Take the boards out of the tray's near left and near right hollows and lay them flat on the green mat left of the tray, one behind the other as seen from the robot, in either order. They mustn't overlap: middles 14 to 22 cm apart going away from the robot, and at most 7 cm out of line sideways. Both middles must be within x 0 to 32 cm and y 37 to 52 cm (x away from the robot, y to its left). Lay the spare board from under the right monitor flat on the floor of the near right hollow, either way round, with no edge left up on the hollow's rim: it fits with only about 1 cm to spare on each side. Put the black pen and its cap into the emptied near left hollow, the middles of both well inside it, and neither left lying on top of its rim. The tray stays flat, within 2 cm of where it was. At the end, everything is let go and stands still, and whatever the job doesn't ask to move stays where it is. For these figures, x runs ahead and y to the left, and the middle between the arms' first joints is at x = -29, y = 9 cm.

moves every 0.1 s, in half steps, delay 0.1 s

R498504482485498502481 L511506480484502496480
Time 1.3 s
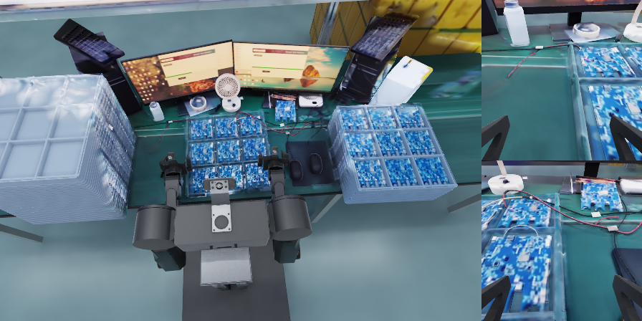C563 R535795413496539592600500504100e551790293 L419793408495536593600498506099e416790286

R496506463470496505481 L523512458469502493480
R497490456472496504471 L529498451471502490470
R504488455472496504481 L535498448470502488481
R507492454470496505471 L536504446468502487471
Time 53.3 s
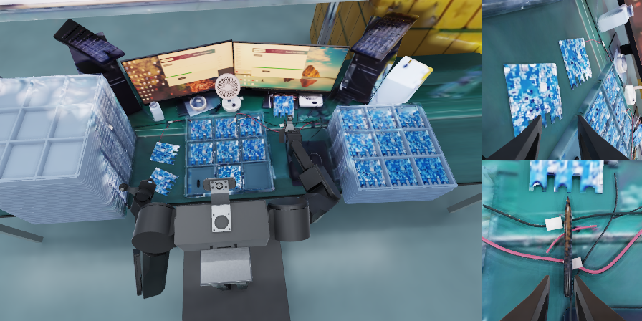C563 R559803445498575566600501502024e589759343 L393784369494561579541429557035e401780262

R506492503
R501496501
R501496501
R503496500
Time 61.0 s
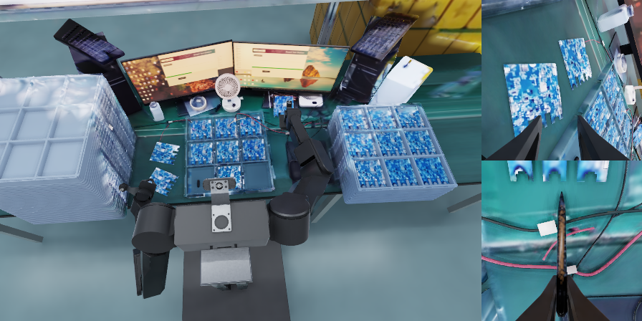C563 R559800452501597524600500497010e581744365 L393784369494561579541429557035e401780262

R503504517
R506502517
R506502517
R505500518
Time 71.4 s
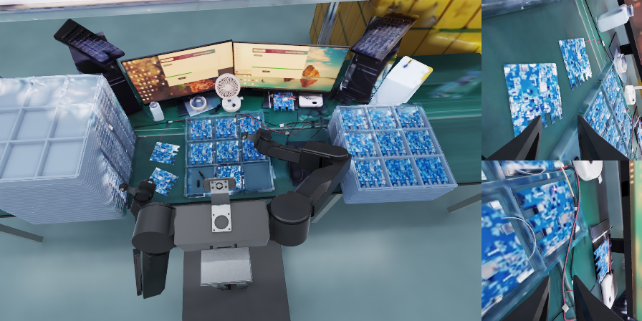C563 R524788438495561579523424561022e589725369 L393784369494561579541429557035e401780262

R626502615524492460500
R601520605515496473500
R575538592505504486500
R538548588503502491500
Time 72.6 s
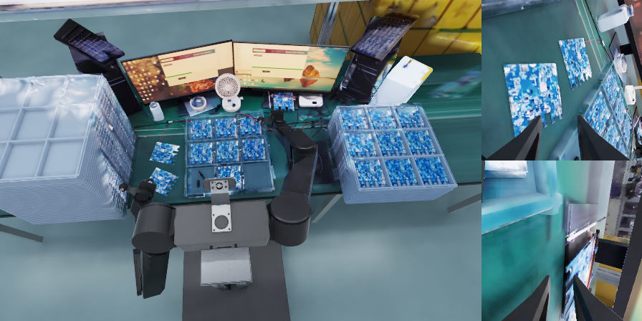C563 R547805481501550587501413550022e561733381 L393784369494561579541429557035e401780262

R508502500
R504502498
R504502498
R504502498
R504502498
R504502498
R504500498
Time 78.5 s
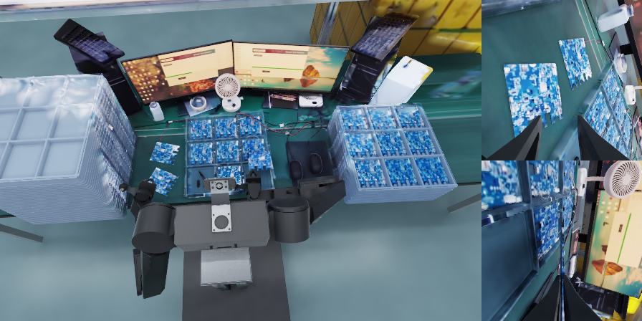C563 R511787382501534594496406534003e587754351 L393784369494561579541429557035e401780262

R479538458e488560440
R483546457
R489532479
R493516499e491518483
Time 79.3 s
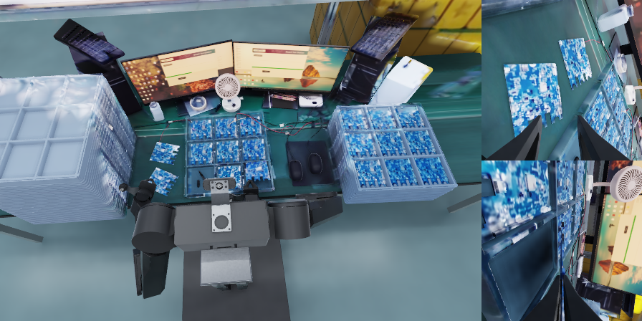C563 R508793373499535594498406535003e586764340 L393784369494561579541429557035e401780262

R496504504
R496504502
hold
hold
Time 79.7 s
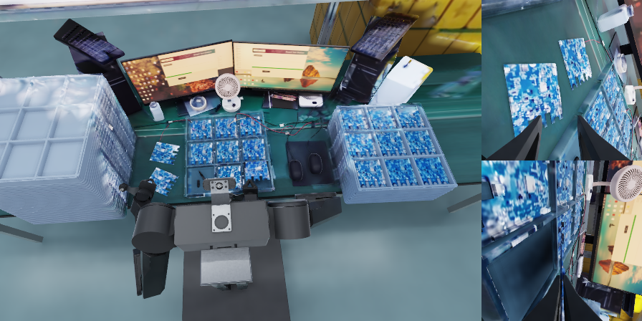C563 R507793374500534594498406534003e585765340 L393784369494561579541429557035e401780262

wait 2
R503514497
R505528494
R507530496e506520456
R504522498e507522452
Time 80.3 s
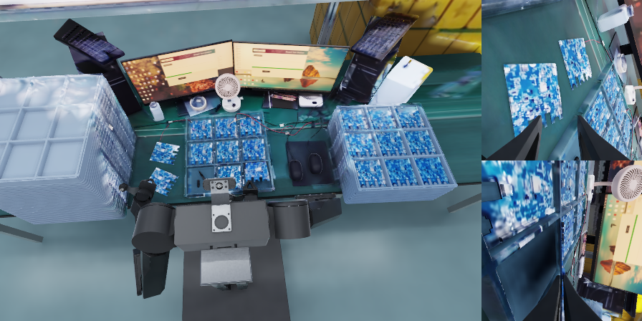C563 R507796373499534594498406534003e585766338 L393784369494561579541429557035e401780262

R507516501489504498514
R502510507483502498506
R497504509475500501508e505502488
R496496516469500501500e505500491
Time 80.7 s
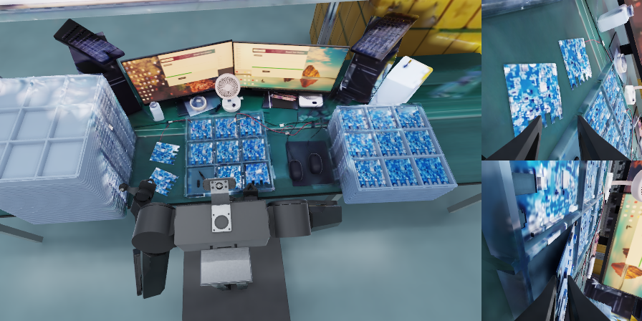C563 R508803373501545589494411545010e586768333 L393784369494561579541429557035e401780262

R495484509468504505508
R491488497468500505506
R490484505472498504507e498496511
R493480513473500502505e496496513
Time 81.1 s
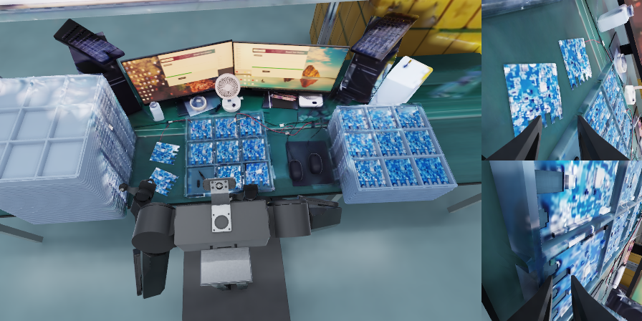C563 R509806372503569573494427569019e587767333 L393784369494561579541429557035e401780262

R492480503472502504506
R493480496473498502505
R492474488486498503500
R494472480
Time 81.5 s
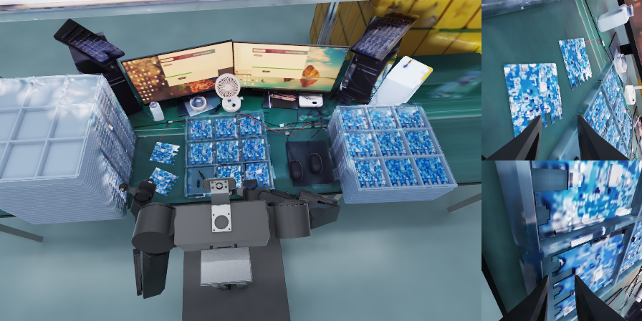C563 R509806371505583556495444583025e586767335 L393784369494561579541429557035e401780262

R494450480509496505500
R499432483517494505500
R523426505520478511508e531514408
R539428526519464518508e582446450
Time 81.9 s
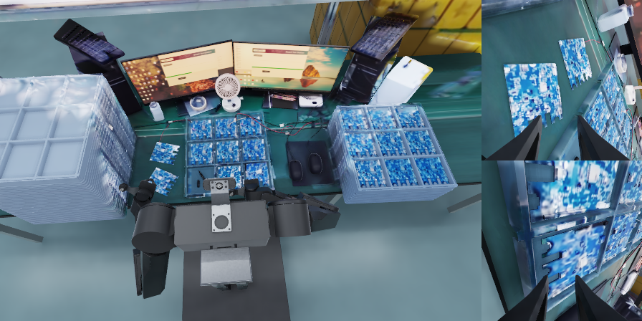C563 R509798369499579562490439578027e589767329 L393784369494561579541429557035e401780262

R580424552527462509511
R594426560528460502508
R555448535517478499500
R525470515510496495500
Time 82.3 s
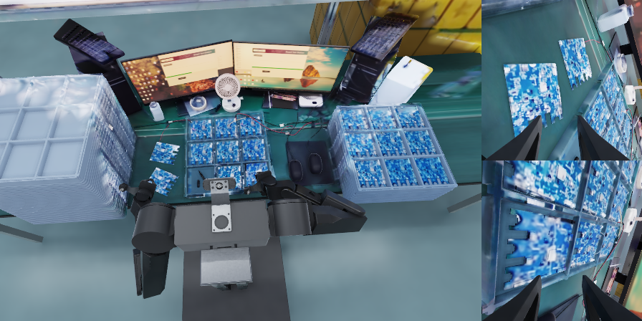C563 R520787377475570567477428566040e605752322 L393784369494561579541429557035e401780262

R489484498503496503500
R491486497
R490486499
R491486497
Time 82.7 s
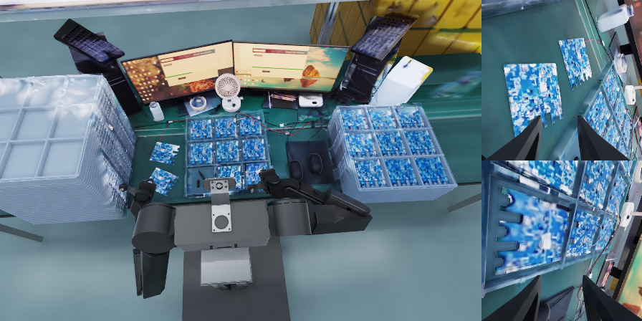C563 R523786378476569568476428565040e608748322 L393784369494561579541429557035e401780262

R493488499
R496494499
hold
hold
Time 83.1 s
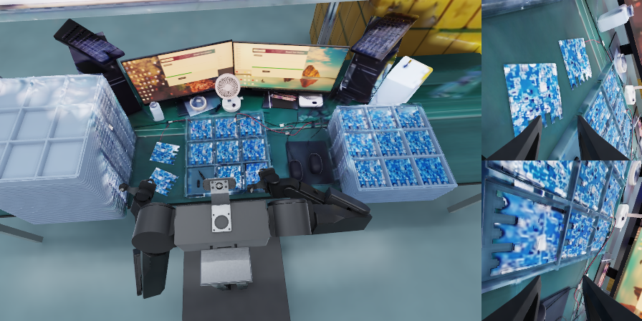C563 R522784378475568569476426563040e608748322 L393784369494561579541429557035e401780262

hold
hold
hold
hold
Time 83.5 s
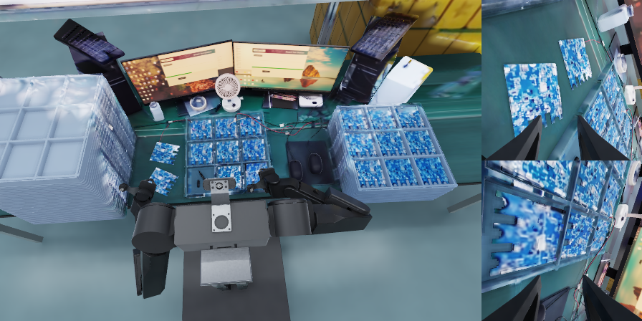C563 R522784378474568569476426563040e608748323 L393784369494561579541429557035e401780262

hold
hold
hold
hold
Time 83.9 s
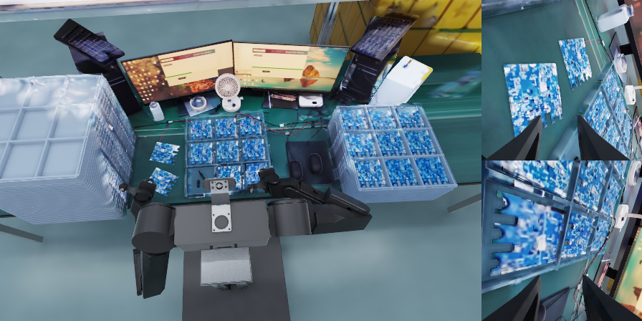C563 R522784378474568569475426563040e608748323 L393784369494561579541429557035e401780262

hold
hold
hold
hold
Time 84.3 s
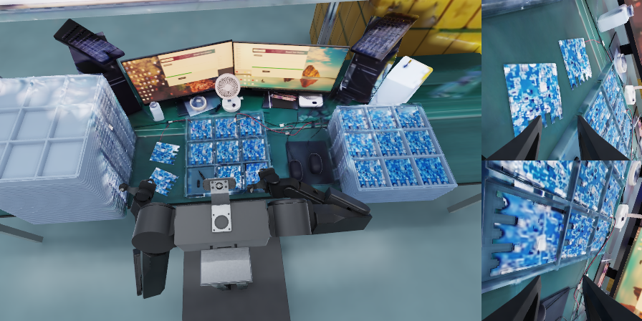C563 R522784378474568569475426563040e608748323 L393784369494561579541429557035e401780262

done
